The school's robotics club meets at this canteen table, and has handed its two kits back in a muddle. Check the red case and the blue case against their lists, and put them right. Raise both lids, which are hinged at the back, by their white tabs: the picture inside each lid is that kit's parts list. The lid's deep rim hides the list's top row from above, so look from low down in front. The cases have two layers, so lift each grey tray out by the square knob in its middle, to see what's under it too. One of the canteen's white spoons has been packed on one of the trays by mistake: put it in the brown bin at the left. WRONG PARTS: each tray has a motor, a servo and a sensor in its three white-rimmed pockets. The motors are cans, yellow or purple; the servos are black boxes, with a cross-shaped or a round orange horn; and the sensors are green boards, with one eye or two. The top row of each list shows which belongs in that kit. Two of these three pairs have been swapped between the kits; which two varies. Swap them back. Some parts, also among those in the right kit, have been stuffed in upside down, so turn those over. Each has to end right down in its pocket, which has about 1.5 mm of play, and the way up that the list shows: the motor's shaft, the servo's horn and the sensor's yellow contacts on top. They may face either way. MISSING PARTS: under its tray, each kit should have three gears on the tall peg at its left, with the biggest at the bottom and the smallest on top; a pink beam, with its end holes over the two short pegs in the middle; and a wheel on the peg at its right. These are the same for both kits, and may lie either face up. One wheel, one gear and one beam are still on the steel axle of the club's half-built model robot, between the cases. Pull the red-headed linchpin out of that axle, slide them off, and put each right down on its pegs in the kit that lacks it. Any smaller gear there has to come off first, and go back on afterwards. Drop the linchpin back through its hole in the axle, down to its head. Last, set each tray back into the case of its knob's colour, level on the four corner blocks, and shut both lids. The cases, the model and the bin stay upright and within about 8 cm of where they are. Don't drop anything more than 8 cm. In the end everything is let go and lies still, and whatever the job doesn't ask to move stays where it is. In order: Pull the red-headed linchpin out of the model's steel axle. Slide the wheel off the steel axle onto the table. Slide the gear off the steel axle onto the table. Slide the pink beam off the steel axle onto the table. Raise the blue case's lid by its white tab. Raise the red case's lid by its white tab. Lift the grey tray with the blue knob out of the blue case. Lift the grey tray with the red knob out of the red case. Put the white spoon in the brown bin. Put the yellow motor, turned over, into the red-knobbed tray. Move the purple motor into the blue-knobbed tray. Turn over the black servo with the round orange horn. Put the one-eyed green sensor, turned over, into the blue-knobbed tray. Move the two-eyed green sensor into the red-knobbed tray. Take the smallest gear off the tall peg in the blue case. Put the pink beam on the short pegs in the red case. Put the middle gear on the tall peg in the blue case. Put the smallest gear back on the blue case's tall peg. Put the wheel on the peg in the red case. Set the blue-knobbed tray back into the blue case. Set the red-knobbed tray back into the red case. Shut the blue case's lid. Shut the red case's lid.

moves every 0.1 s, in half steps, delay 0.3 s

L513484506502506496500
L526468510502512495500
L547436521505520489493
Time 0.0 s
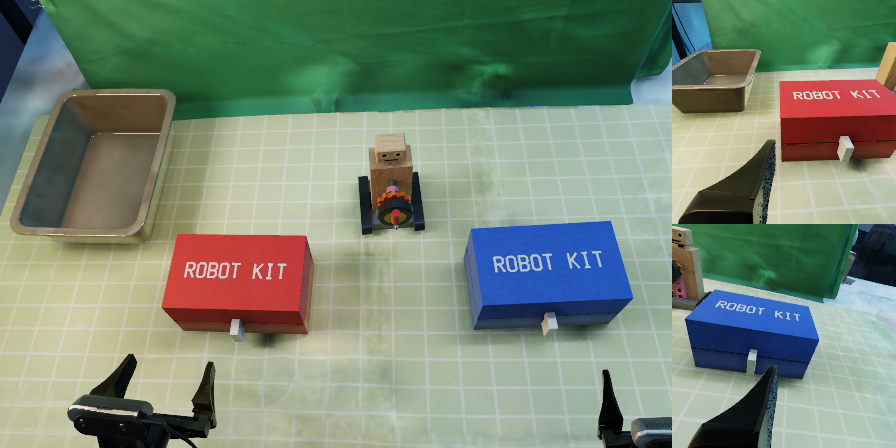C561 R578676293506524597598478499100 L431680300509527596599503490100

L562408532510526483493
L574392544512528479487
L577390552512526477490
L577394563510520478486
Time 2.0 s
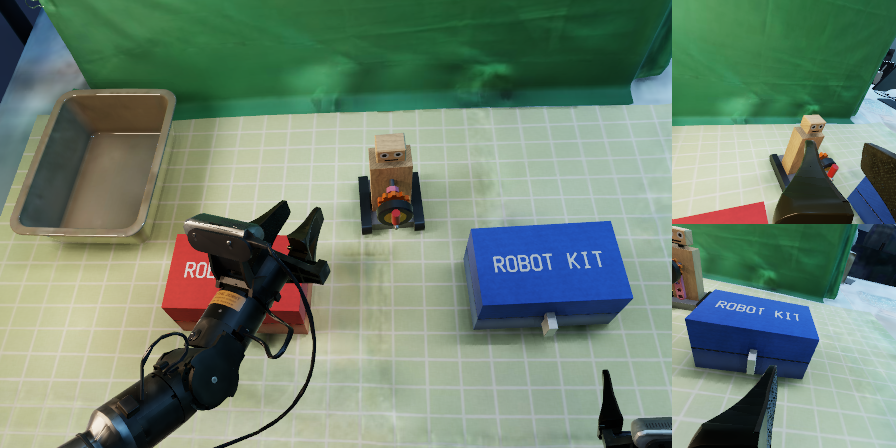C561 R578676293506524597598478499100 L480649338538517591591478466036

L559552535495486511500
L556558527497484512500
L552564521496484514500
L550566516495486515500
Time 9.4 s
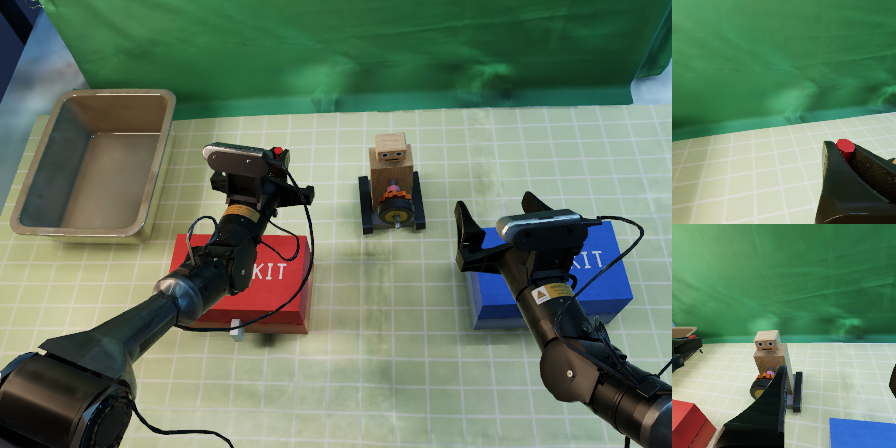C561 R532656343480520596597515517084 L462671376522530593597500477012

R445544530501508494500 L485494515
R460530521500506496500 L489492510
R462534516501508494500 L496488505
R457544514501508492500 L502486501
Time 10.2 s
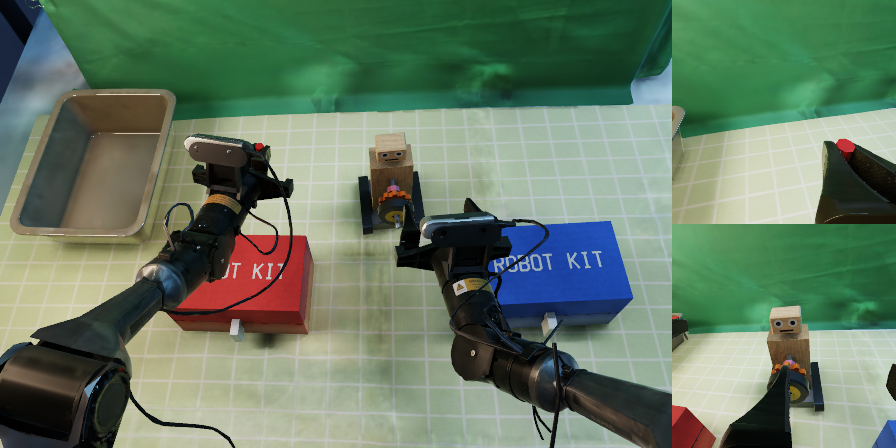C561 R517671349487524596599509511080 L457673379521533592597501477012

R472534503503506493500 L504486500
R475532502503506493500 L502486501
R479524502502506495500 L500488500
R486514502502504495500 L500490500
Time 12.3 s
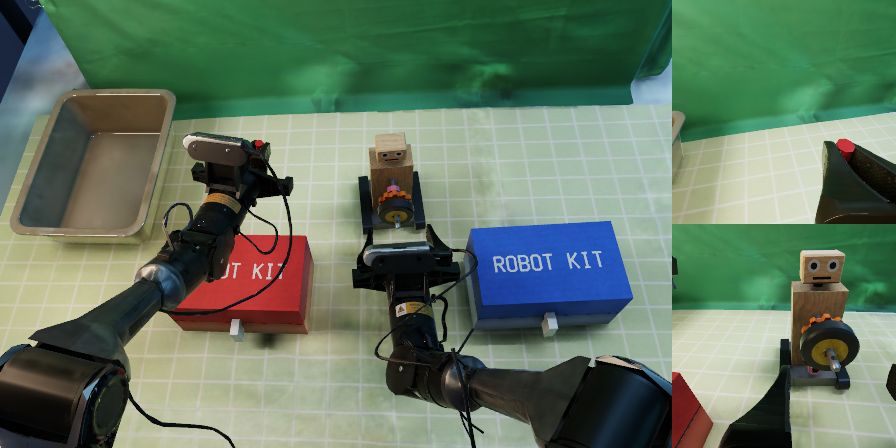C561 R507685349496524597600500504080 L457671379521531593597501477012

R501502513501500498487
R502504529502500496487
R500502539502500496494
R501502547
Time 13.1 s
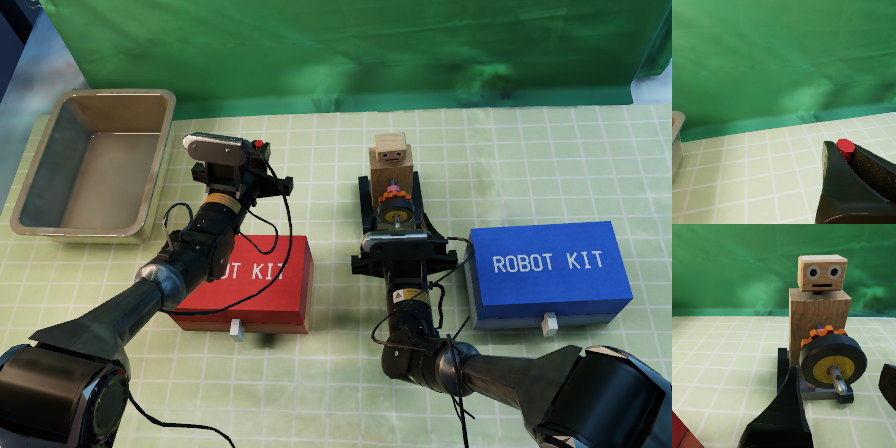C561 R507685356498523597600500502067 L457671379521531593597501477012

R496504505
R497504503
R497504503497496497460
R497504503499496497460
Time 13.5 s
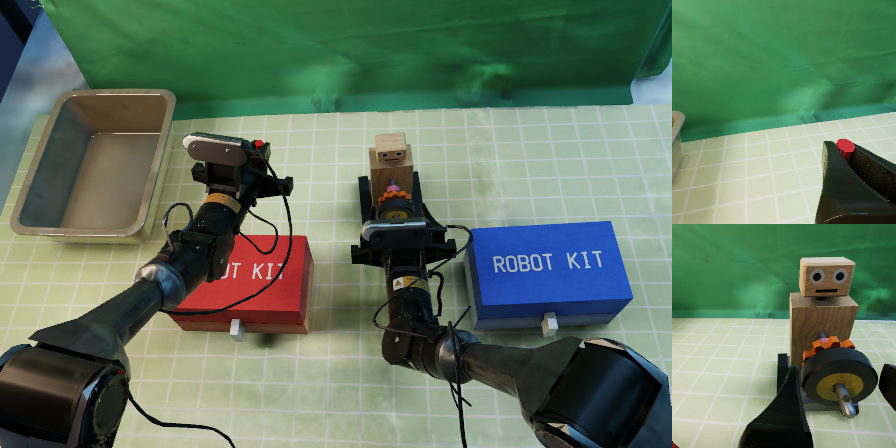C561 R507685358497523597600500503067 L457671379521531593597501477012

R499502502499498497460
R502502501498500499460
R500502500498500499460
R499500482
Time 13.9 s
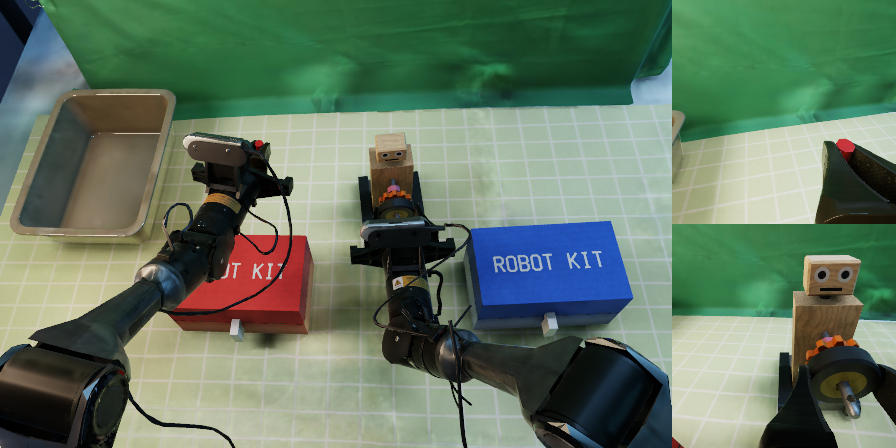C561 R507685358496524597600499505054 L457671379521531593597501477012

R498500464
R501502439
R505502421
R504504418497500507490
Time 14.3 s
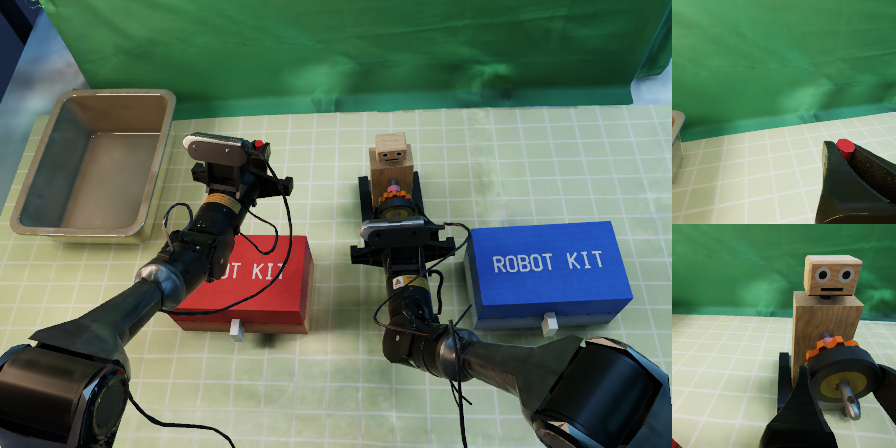C561 R506685357496524597600498505053 L457671379521531593597501477012

R503506420495498511490
R496512439487494520490
R495508458482492529490
R486506467477490536490
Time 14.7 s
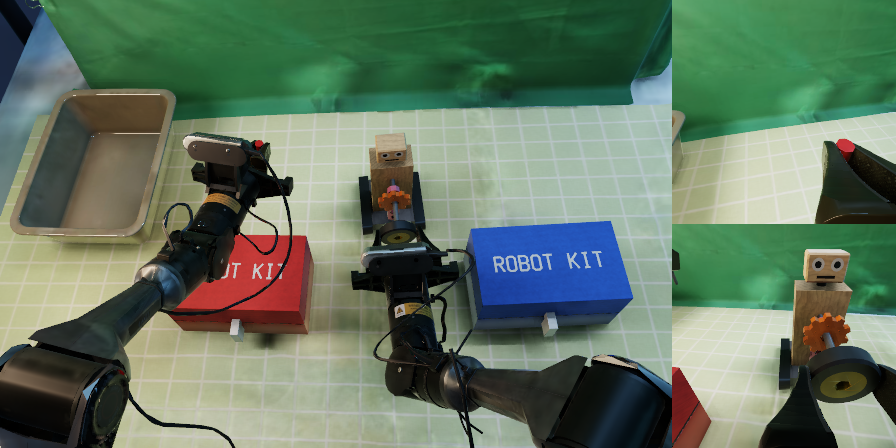C561 R506687345494526596600499507053 L457671379521531593597501477012

R479508469475486537490
R475510467472486538490
R472510465470486537490
R472510465468488536490
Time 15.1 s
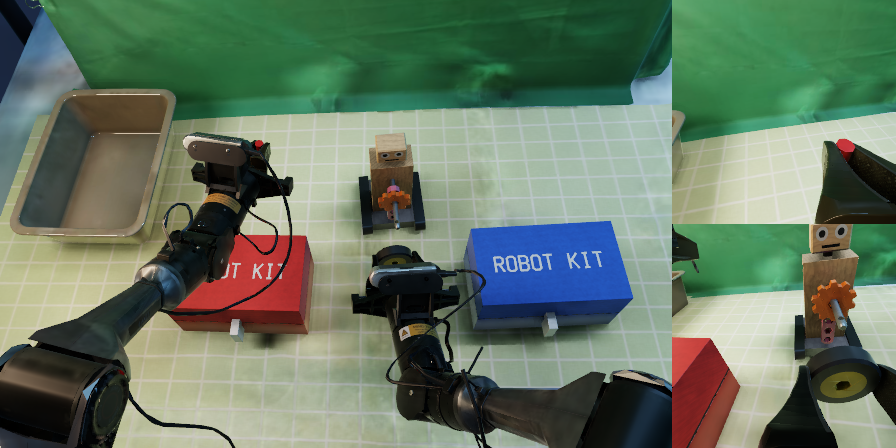C561 R503690338481537591597519512053 L457671379521531593597501477012

R471508463469490534490
R471508461467492534490
R472508459466492533490
R473506457463494529490
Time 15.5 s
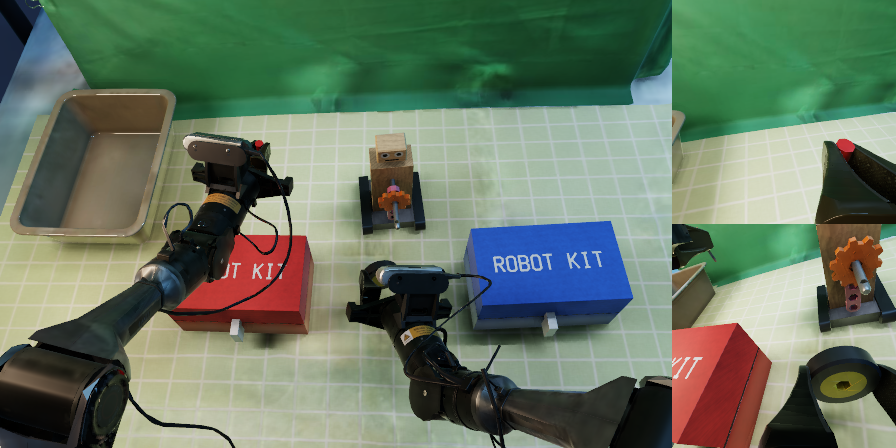C561 R499693334469547583592538513053 L457671379521531593597501477012

R474506455461494529490
R475506454460496526490
R474504455460498526490
R474502455460498521490
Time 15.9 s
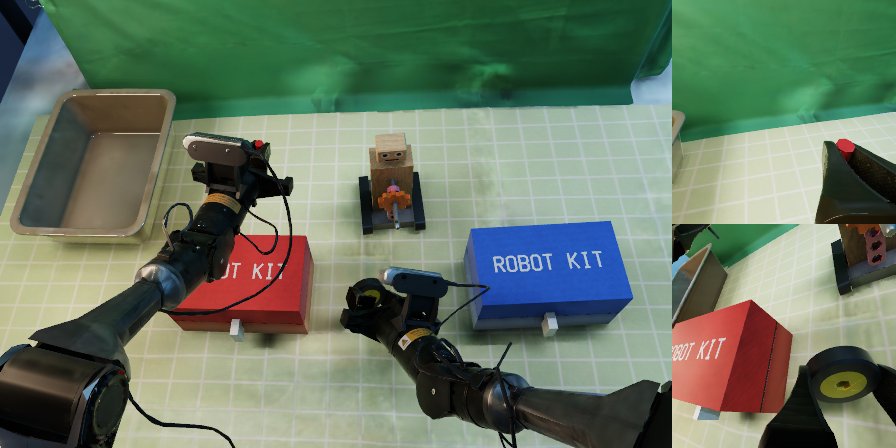C561 R494696327458558570584554507053 L457671379521531593597501477012

R473498457458500521490
R477496459457502518490
R479498460456504515490
R482500461453508512490
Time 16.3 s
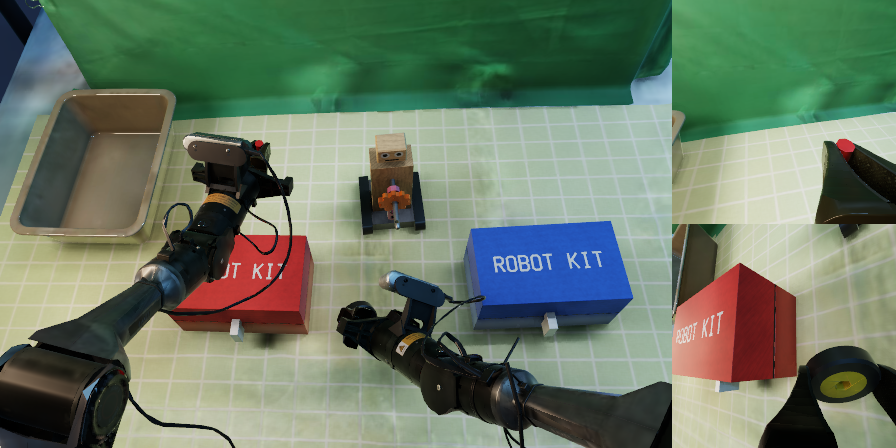C561 R490700318449569552577563491053 L457671379521531593597501477012

R487500461452512509490
R491502465453514503490
R496506470453514497490
R500508476455516493490
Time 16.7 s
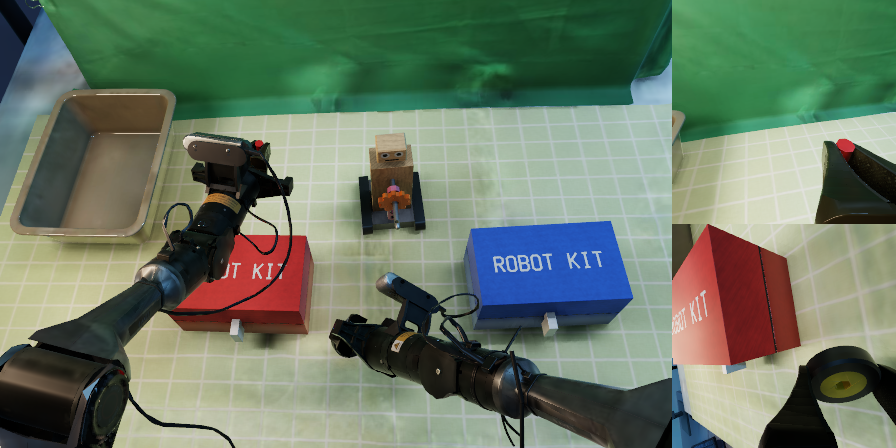C561 R487701313446576536572564474053 L457671379521531593597501477012

R502512477454518490490
R506514481458520486490
R510514487459520484490
R513512495462524481490
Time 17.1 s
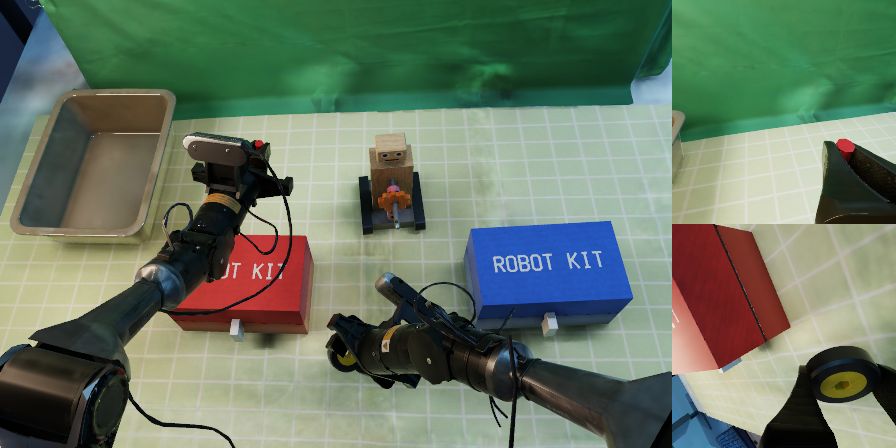C561 R487703308452586518571550450053 L457671379521531593597501477012

R515510500463526479490
R516508507467528476490
R517508512469530475490
R517506521473532473490
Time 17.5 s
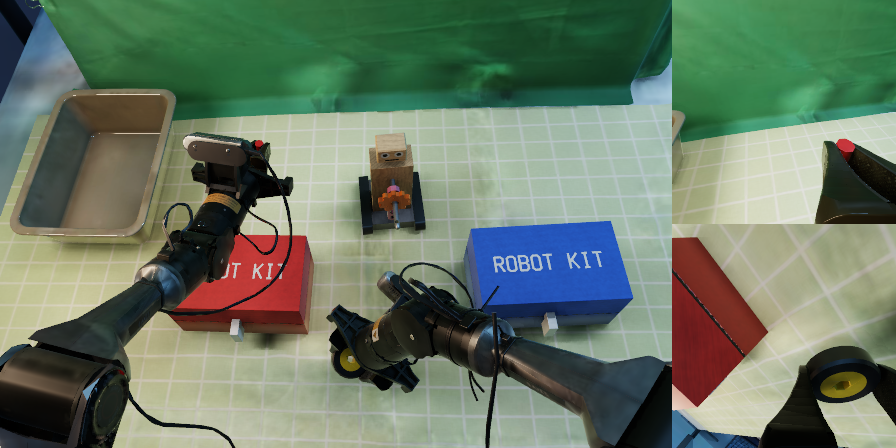C561 R488705307462592506569533436053 L457671379521531593597501477012

R519506526475534472490
R515506535481534474490
R510506537484534477490
R506504527489524484490
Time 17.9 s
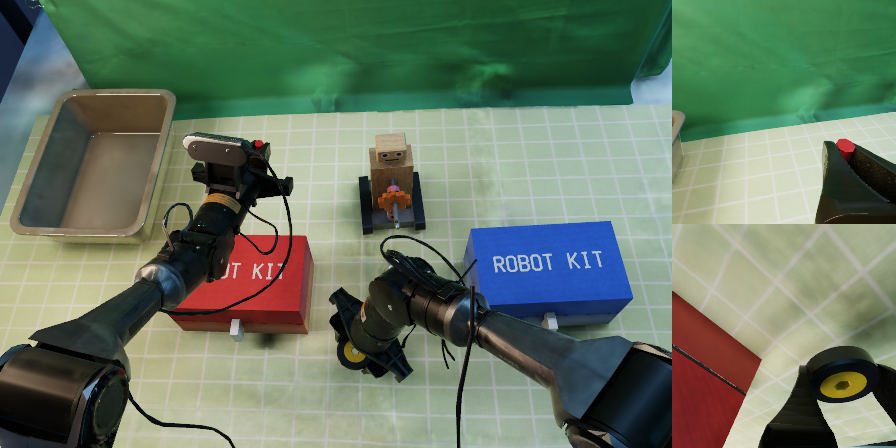C561 R491706311475597497560513421053 L457671379521531593597501477012

R503512512492514494490
R500520504491508500490
R498524504491506505490
R495520502493504506490
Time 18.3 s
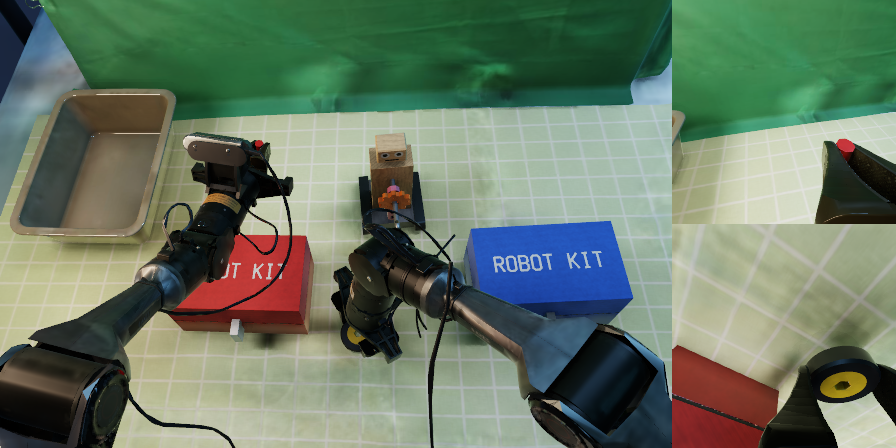C561 R492707317484599494549503413053 L457671379521531593597501477012

R492516499494504508490
R491516496496502509490
R491518496495502511490
R492522494493502510490
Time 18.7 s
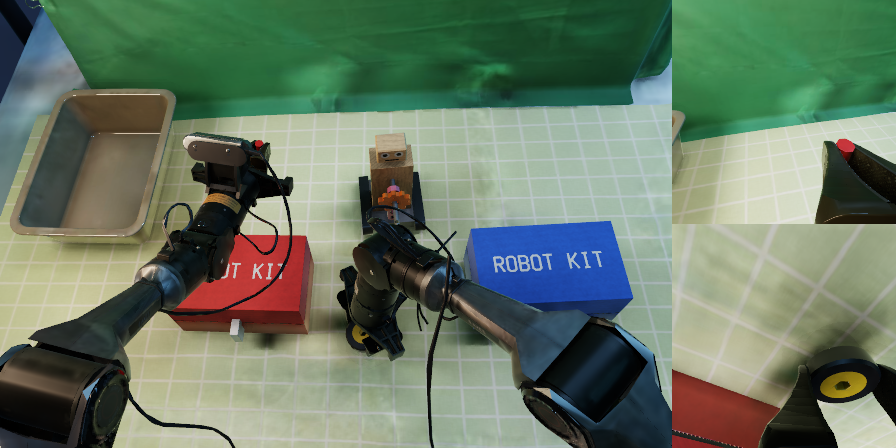C561 R493710318484598491548500412053 L457671379521531593597501477012

R493518492494502508490
R494512493496502505490
R494508493
R494506493
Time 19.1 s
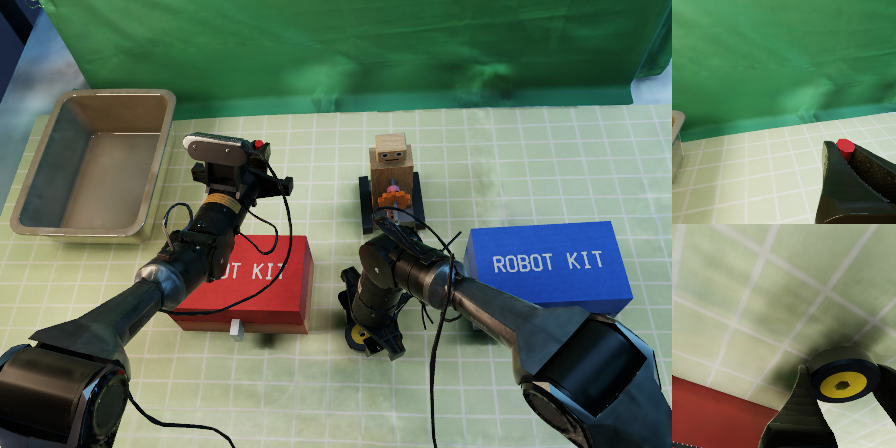C561 R493713318480597489548500412053 L457671379521531593597501477012

R494506493
R494508493
R496506494
R498506495
R500506496
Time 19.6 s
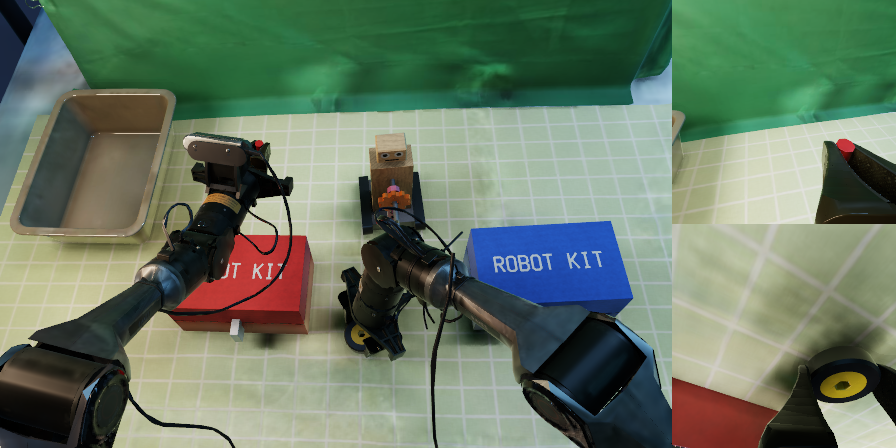C561 R492713318479597489547500412053 L457671379521531593597501477012

R500504496
R502504496
R502504496
R501504498
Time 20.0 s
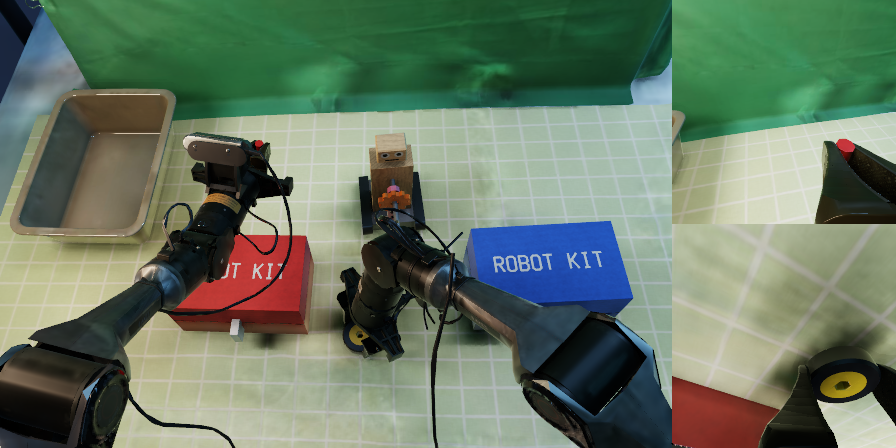C561 R492713318478597489546500411053 L457671379521531593597501477012

R503504499
R503504499
R503504499
R503504499
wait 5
R501502498500500500514
R500502500500500500513
R501482498503500493510
R499458497508498488500
R499442487513494486500
R499426482516488489500
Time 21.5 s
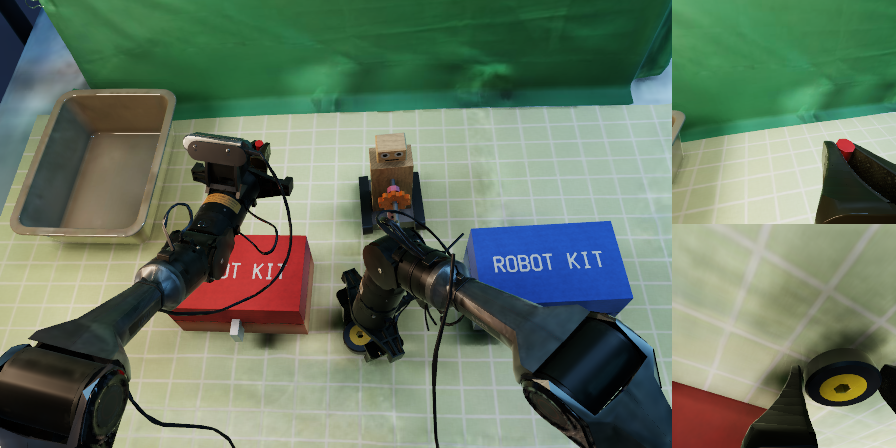C561 R492714318478597489546500411065 L457671379521531593597501477012

R494432473517478506500
R491446465518468519500
R487462466522464529500
R476468476526464536500
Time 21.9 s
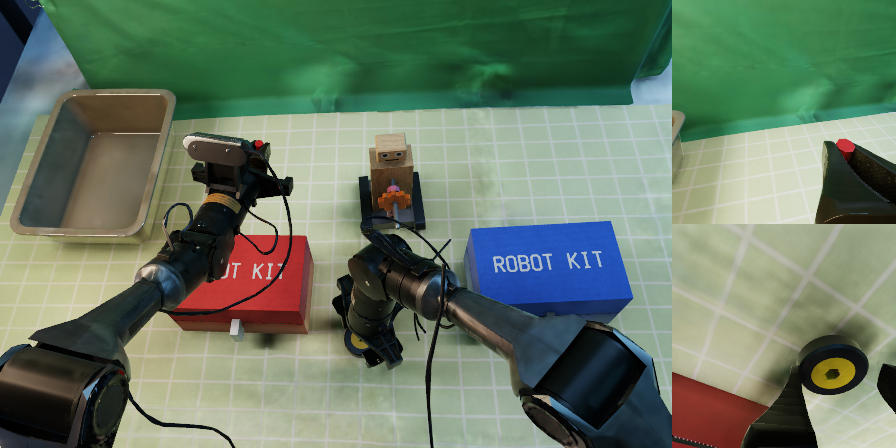C561 R493708312486599493553501415065 L457671379521531593597501477012

R467464485529466537500
R466460493532468536500
R466458502537470534505
R467456509541472531505
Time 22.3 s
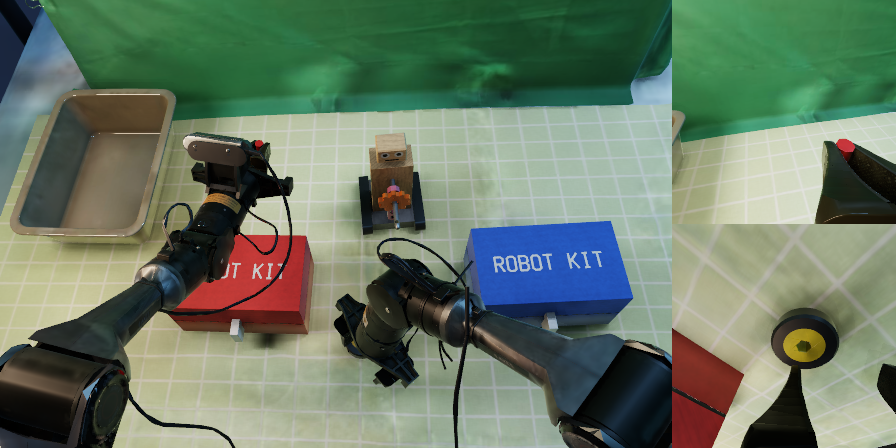C561 R492708307472596498567518428065 L457671379521531593597501477012

R468454517544474529500
R472452523547476528500
R475452531550480525500
R479450537551482523500
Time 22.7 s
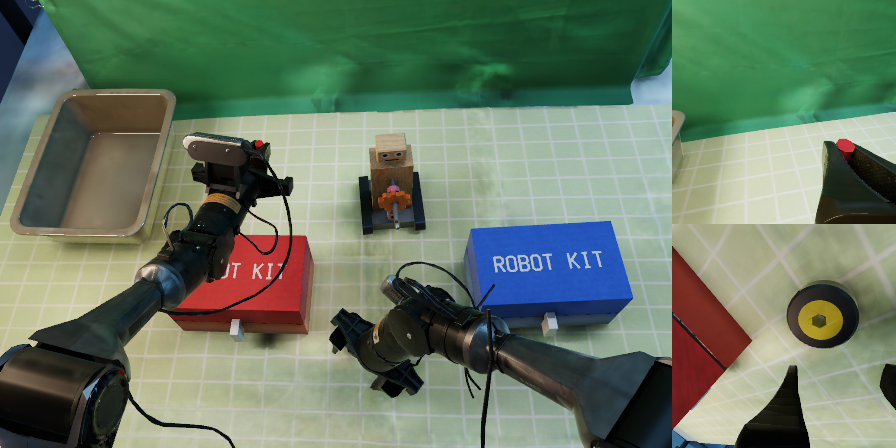C561 R489707307459591511574539445069 L457671379521531593597501477012

R483448543554484517500
R485446548555486514500
R491446551555488509505
R494446552557490506505
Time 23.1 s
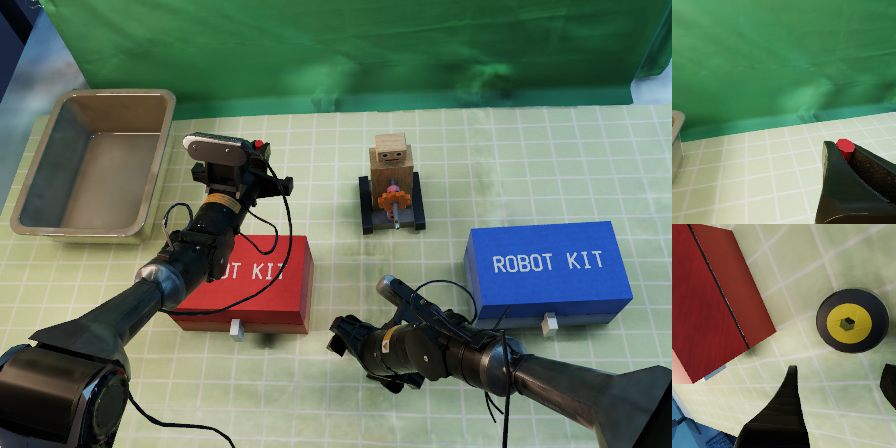C561 R488705310451584525574555462069 L457671379521531593597501477012

R501446557557492499500
R501446562559494496500
R506444564559498491500
R513446565556502488500
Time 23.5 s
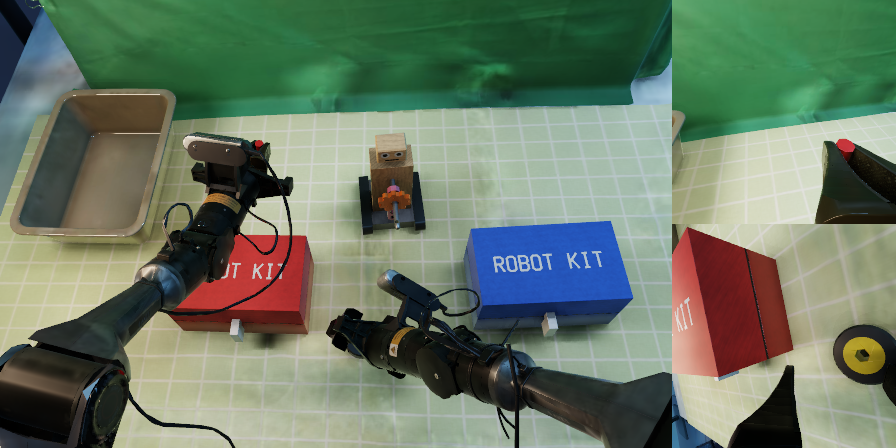C561 R489703317448574542576562483074 L457671379521531593597501477012

R518452563553504484500
R520458559552504482500
R520460557548506480500
R523460556547506477500
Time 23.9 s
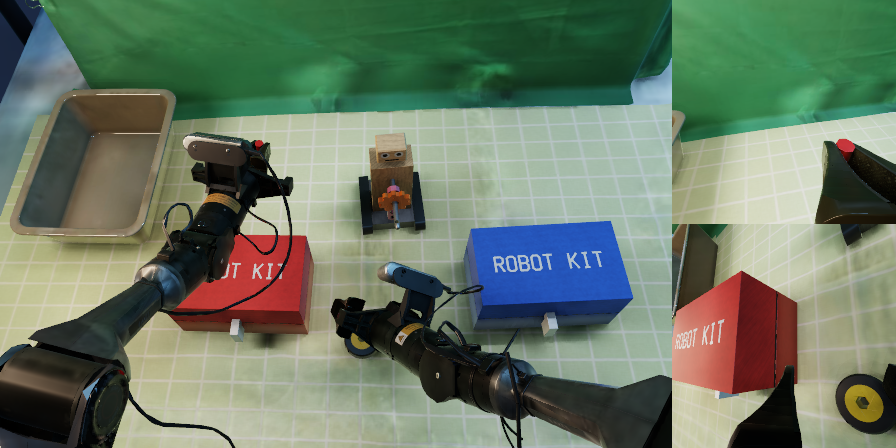C561 R492697327455562564582557503074 L457671379521531593597501477012

R524458554545508474505
R526458553543510473505
R525456551541512472500
R525452551541512472500
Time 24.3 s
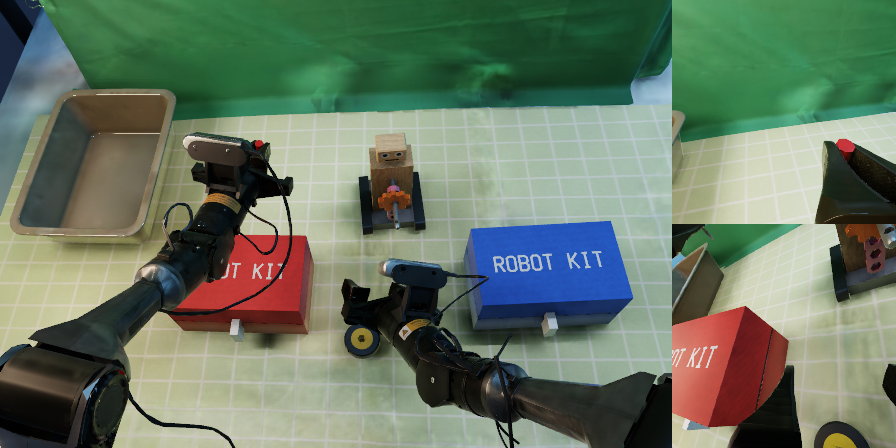C561 R497695334464552577589544512076 L457671379521531593597501477012

R521448547539512471500
R518450543536512474500
R510454535529512480500
R506456531524510485500
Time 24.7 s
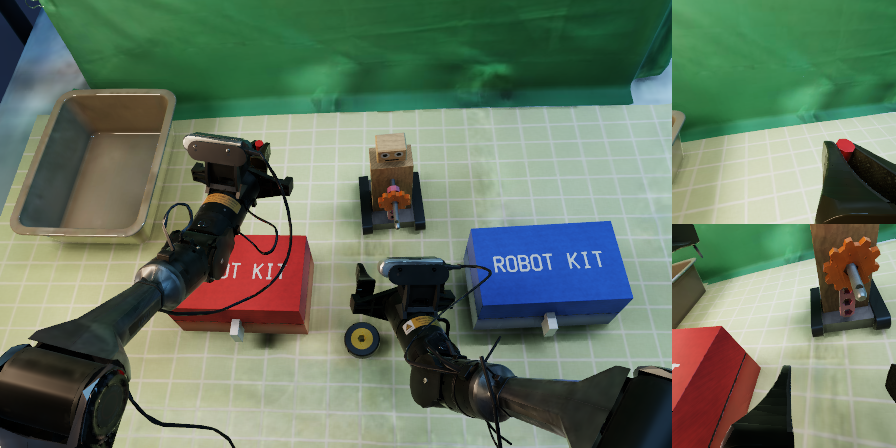C561 R503693340478542588596523513078 L457671379521531593597501477012

R504458526520510489500
R502458525519508491500
R500460524519508491500
R497462521516506494500
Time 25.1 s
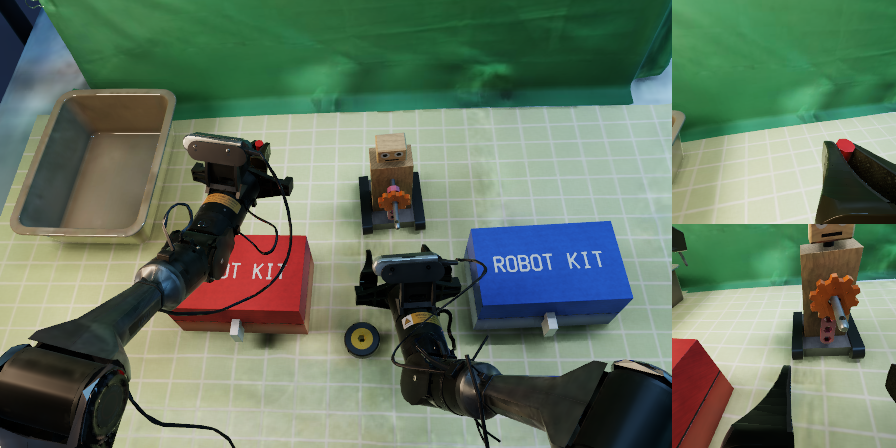C561 R506691344488534593599508510078 L457671379521531593597501477012

R496462518515506496500
R496462518516508494500
R494464517512506497500
R492466512510504502500
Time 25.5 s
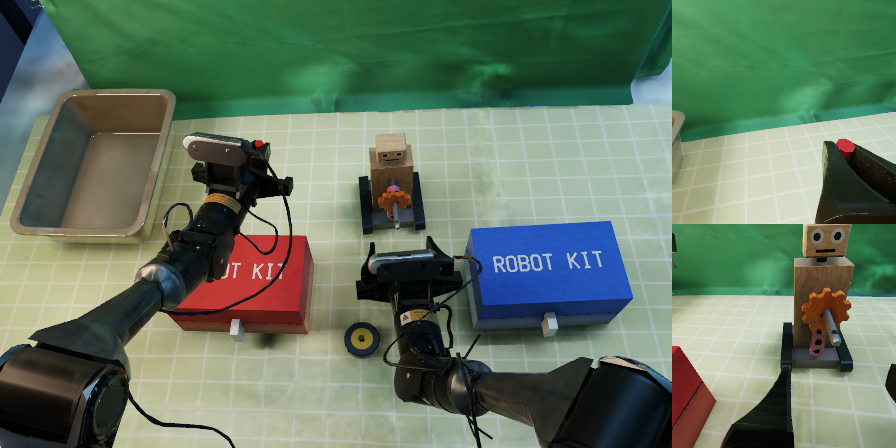C561 R508690347494529595600500507078 L457671379521531593597501477012

R491468509506502505500
R491470509506500505500
R490470509506500505500
R490470509506500505500
